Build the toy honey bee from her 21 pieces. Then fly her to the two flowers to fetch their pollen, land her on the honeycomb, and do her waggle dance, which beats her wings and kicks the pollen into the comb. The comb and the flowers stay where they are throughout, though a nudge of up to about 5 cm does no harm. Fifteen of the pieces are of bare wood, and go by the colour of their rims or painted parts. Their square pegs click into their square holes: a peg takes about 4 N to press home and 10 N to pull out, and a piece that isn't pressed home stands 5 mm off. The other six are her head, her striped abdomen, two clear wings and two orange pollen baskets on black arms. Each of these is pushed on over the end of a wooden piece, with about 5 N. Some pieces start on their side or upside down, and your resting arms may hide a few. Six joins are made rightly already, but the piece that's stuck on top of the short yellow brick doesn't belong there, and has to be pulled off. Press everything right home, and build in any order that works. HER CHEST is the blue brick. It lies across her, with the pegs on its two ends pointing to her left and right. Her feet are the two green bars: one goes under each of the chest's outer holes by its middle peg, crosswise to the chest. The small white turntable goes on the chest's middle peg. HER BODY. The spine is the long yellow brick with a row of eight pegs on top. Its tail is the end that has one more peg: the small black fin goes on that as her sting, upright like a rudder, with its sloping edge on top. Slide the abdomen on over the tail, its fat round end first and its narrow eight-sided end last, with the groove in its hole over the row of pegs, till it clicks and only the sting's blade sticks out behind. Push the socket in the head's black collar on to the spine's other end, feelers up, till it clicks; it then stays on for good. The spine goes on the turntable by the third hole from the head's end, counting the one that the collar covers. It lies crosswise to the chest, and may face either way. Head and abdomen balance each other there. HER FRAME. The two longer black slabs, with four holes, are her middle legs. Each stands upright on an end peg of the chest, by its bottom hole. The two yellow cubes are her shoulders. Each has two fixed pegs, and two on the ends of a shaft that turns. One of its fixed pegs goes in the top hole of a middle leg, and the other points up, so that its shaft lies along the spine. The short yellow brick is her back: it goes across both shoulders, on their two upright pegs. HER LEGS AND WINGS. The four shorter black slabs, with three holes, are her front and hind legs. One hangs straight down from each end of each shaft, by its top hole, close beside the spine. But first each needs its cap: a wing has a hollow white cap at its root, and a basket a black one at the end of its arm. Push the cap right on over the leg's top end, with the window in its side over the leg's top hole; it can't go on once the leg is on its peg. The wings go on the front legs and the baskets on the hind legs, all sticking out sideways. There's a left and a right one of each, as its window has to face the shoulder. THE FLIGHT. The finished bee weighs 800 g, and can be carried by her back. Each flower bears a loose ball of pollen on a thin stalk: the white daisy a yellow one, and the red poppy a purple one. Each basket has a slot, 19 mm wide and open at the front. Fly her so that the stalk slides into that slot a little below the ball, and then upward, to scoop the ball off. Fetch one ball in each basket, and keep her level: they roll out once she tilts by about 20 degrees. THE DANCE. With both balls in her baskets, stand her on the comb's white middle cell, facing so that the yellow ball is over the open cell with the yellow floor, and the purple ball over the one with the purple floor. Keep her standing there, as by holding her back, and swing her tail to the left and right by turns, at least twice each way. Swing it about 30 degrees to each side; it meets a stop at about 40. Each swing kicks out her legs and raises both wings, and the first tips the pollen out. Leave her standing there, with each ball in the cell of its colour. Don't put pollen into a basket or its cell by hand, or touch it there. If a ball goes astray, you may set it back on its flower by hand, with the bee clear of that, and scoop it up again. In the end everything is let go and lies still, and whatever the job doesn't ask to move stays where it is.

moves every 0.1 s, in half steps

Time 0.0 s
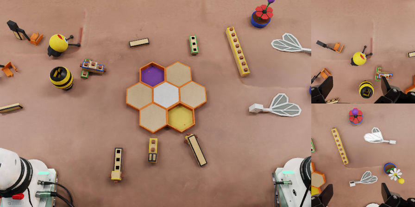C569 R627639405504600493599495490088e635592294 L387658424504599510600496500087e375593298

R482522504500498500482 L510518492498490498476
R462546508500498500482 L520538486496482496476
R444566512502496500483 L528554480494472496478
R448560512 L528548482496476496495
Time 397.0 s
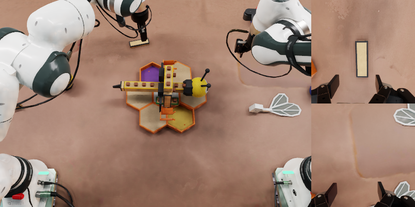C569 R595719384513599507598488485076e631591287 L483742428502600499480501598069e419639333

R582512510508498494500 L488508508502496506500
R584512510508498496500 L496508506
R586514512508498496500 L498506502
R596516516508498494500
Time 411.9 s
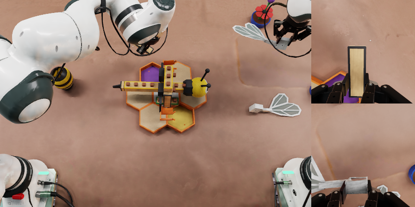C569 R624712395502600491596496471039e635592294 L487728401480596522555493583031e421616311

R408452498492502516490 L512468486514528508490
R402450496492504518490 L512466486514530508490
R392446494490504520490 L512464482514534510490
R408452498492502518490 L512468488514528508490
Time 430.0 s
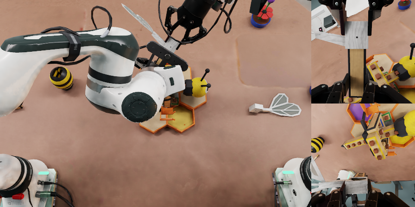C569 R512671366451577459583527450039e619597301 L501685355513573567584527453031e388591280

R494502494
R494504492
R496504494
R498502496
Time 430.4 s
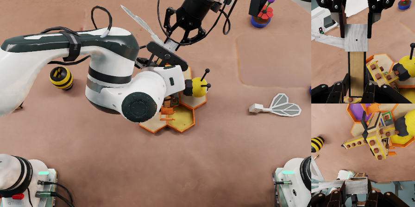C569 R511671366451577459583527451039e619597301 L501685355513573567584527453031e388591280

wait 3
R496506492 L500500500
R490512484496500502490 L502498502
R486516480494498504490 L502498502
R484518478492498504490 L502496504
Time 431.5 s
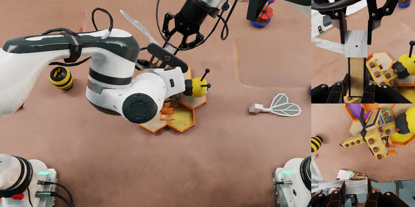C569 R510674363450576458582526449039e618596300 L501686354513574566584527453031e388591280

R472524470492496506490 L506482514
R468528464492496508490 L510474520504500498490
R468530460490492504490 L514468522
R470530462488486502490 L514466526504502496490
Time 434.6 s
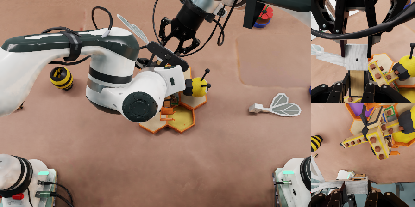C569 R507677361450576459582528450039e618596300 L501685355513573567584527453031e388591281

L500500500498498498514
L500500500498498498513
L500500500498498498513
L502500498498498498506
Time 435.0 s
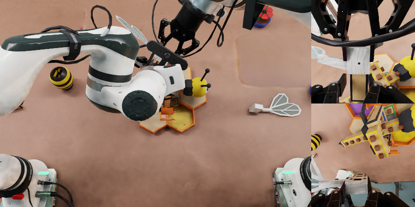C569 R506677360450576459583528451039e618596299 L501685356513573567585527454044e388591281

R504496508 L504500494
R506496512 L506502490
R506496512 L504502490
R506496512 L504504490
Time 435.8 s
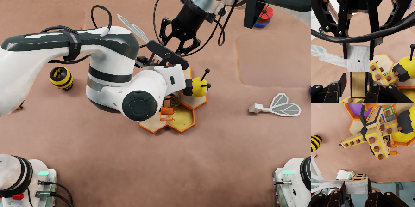C569 R507677361450576459582527450039e618596299 L502684355513573567585527454044e388591280

R556502508506500494490 L496480474
R572504510508500492490 L494472470
R590510508510500490490 L488462466
R600514504510500490490 L482458466
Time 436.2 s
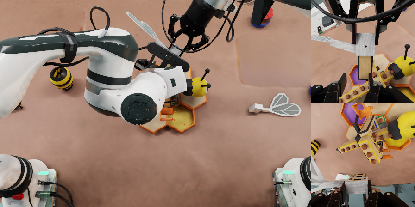C569 R516676364453579461583525450039e620595297 L503681351515574566585524454044e386591279

R594516498510498492490 L480462468
R566514494508496494490 L478468470498496502500
R540512490508496498490 L476476472494490500500
R518510488506496500490 L476494482484482494500
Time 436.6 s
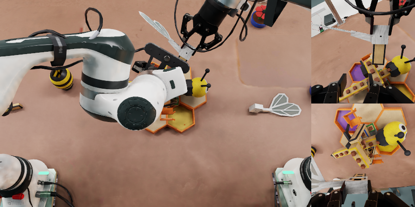C569 R525677364455581463583523449039e623593293 L502677347514575565587522456044e383590278

R510512490506496500490 L476506490478474488500
R508512494504496500490 L480516500474466484514
R506512494506496500490 L480522510472460480514
R504510496 L484524514470458478513
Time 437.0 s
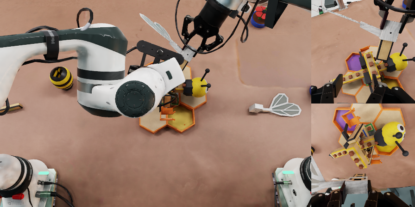C569 R526678363456582463584523451039e624593293 L499679345512582555594509467058e381590278

R502506498 L486526516470458478500
L492526516470458478500
L496528516470458476500
R496500500 L498528516470458476500
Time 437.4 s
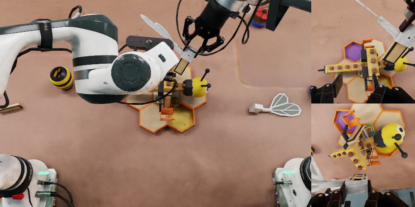C569 R527678363456582465584524452039e624592292 L497682345512589543599493487058e381590279

R496500500 L498532516470458476500
L498534516470458476500
L498538514470458478500
L496540512470458478500
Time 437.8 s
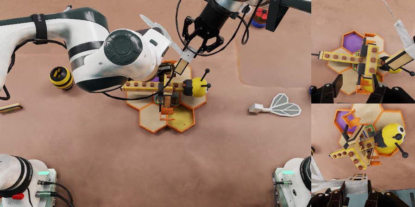C569 R526678363456582465584525452039e624592291 L497685346516594531598481509058e381590280

L492542510470458478500
L492542510470458478500
L490542510470458478500
L488542512470458478500
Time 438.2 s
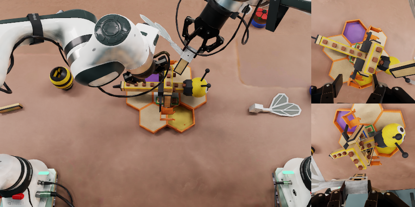C569 R526678363456582465584525452039e624592291 L497689346522596519591472532058e381590281

L488540512470458478500
L488540510470458478500
L488540510470458478500
L486540510470458478500
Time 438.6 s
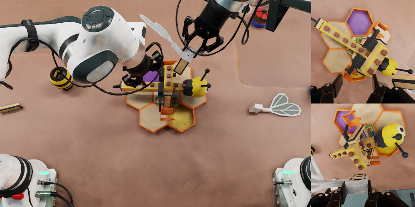C569 R526678363456582465584525452039e624592291 L496692347531594509578469554058e381590282

L486540510470458478500
L484540510470458478500
L484540508470460480500
L484538508470460480500
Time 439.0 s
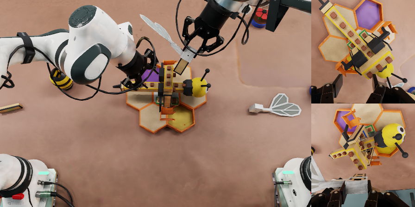C569 R526678363456582465584525452039e624592291 L495696347541591502562470572058e380590282

L486538508470462480500
L486538510470464478500
L486540510472464478500
L486540508472464480500
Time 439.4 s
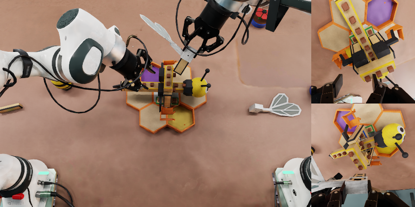C569 R526678363456582465584525452039e624592291 L494700348554584496540479589058e380590283

L488542506472464480500
L492532504482476488500
L492532506484478490500
L492528506484476488500
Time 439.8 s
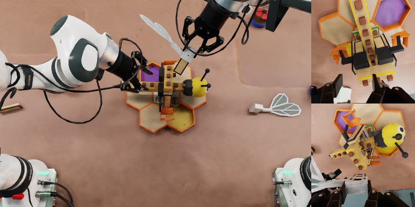C569 R526678363456582465584525452039e624592291 L493703349562578495524488596058e381591284

L492528506484478488500
L488532504482476488500
L488534504482476488500
L490532504482476488500
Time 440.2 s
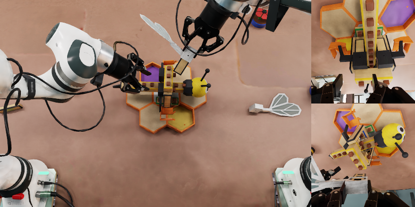C569 R526678363456582465584524451039e624592291 L493705349569572496510496599058e382591285

L490526502488486494500
L492520502494494498500
L496514500
L496512500
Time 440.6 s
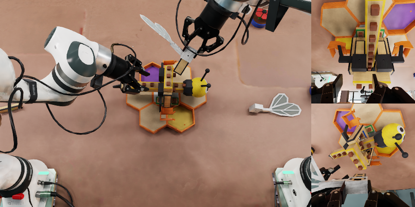C569 R526678363456582465584524451039e624592292 L492706350571571497505499600058e383591285

L498512498
L496512498
L498512498
L498510498
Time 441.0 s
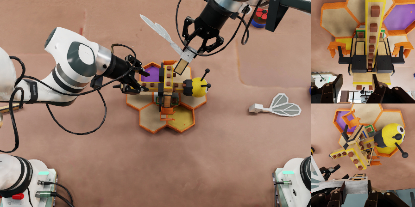C569 R526678363456582465584524451039e624592292 L492707350571571496505500600058e383591286

L498506498
hold
hold
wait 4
L512510500
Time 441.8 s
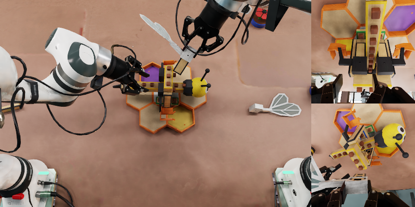C569 R526678363456582465584525451039e624592292 L492708350571571496506500600058e384591286

L524522500
L534534500
L542542502
L538534506
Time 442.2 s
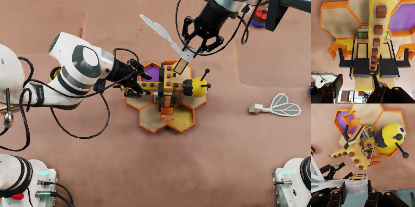C569 R526678363456582465584524451039e624593292 L495712348571570496506500600058e387592287

L538532510
L538528510
L536524510
L532522508
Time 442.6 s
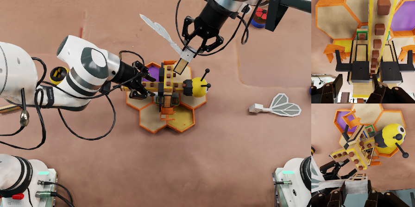C569 R526678363456582465584524451039e624593292 L498715348571570496506500600058e393593288

L530520508
L528518506
L526516506
L526516506
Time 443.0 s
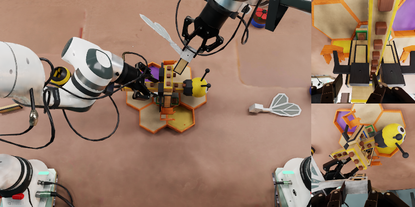C569 R526678363456582465584524451039e624593292 L500717348571571496506500600058e396594289

L526516506
L522512506
L518510506
L514506506
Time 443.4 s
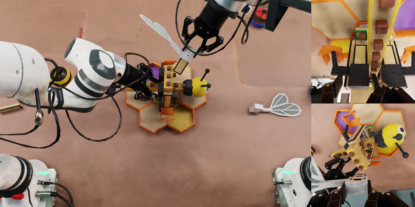C569 R526678363456582465584524451039e624593292 L502719348571571496506500600058e398595290

L512504506
L512504504
L512504504
L510504504
L506504506
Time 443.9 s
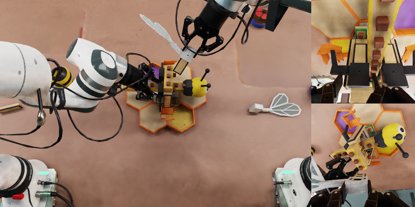C569 R526678363456582465584524451039e624593292 L503719348571571496506500600058e399595290

L502504506
L500502506
L498500504
L496498504
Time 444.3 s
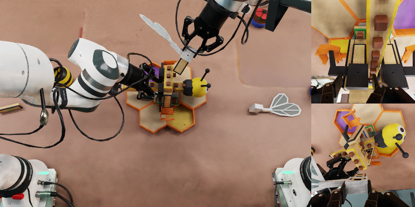C569 R526678363456582465584524451039e624593292 L504720349570571496506500600058e400596290

L496498502
L498498500
L498498498
hold
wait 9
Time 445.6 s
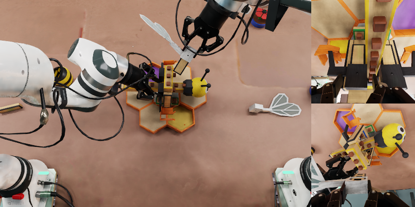C569 R526678363456582465584524451039e624593292 L504720349570571496506500600058e400596290

L498496498500500500460
L498496498500500500460
L498496498500500500460
L498498498500500500461
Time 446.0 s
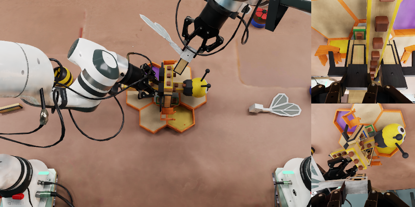C569 R526678363456582465584524451039e624593292 L504720349570571496506500600039e400596290

L498498498500500500461
L498498498500500500461
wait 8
R502486494506484502490
R502470486514470504490
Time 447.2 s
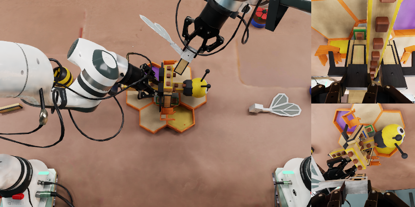C569 R527678363457583464585525454039e624593292 L503720349570571496506500600039e399596290

R502466480520458506490
R500468478524452508490
R502480474526450508490
R504488472526450508490
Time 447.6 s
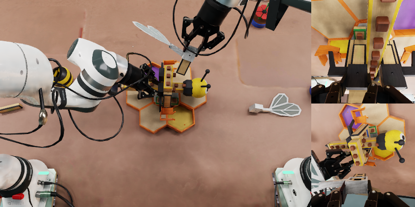C569 R526674361463586464593530477039e624592291 L503719349570571496506500600039e399595290

R506494468528450508490
R508498468528448508490
R508502466528448508490
R510508466526448508490
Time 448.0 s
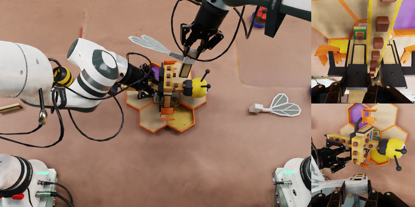C569 R526674358469589467594534506039e623592290 L503719349570571496506500600039e399595290

R510516464526448508490
R514522464526448508490
R514530464528450508490
R514536464530450508490
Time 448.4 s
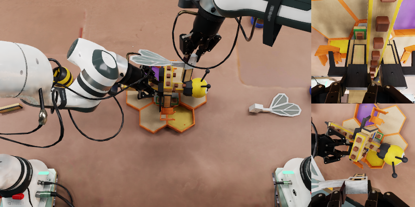C569 R527676354475592469588535533039e623592288 L503719349570571496506500600039e399595290

R512542466532450508490
R514546466532450510490
R514550466530450510490
R516554466530450510490
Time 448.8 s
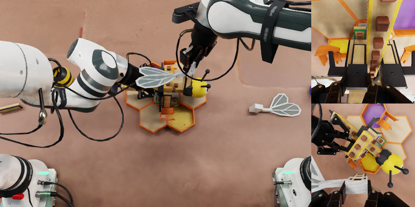C569 R527682351479594474577532555039e624591285 L503719349570571496506500600039e399595290

R518558466530450508490
R518562468532450508490
R518568466532450508490
R518570466532450510490
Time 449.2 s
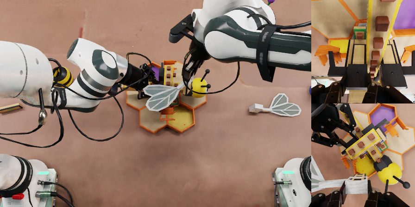C569 R527692347482597482557525578039e624591282 L503719349570571496506500600039e399595290

R520576466530450510490
R522578468530448508490
R522584470532448508490
R522588470532450508490
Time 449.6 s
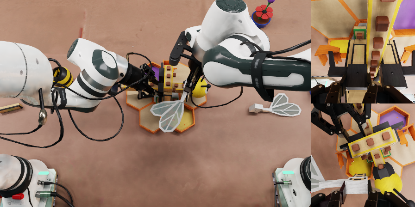C569 R527703343481598490534516593039e624591281 L503719349570571496506500600039e399595290

R520592472530452508490
R518592476528456506490
R516574482522466506490
R502560500516474504490
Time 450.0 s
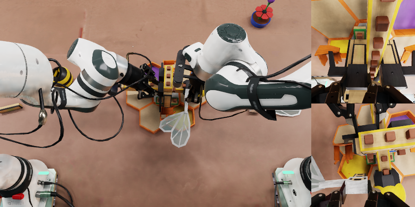C569 R528715340480598497515506599039e623591281 L503719349570571496506499600039e399595290

R490548514512482504490
R484538522508486504490
R480528524506490504490
R478520526504494502490
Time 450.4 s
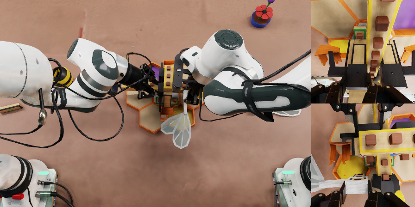C569 R527719341480598499509503600039e621591284 L503719349570571496506499600039e399595290

R476512526504496502490
R478508528
R482508526
R484508526
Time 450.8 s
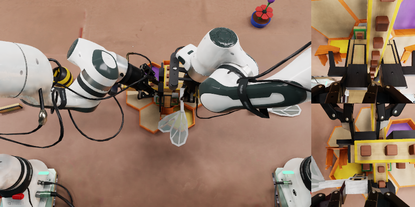C569 R524719344480598500507502600039e619592286 L503719349570571496506499600039e399595290

R486510526
R490510522
R494510516
R498510512
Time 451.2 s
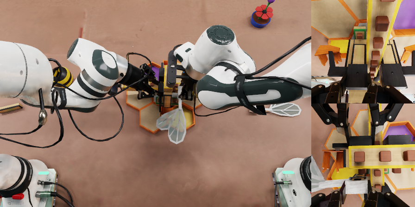C569 R522720346479598500507502600039e618593288 L503719349570571496506499600039e399595290

R500508508
R502506508
R500506506
R498504504
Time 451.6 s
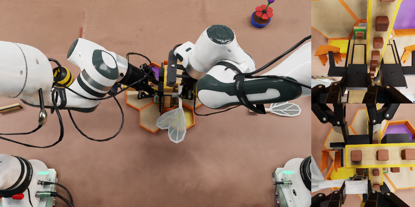C569 R523720347480598500507502600039e618593289 L503719349570571496506499600039e399595290

R496504502
hold
hold
hold
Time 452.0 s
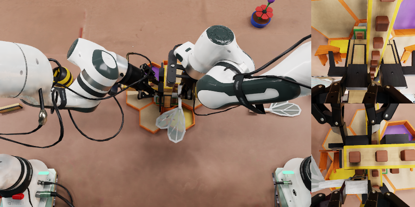C569 R522721347479598500508501600039e617593289 L503719349570571496506499600039e399595290

hold
hold
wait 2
R500494502502498500490
R496490504504496498490
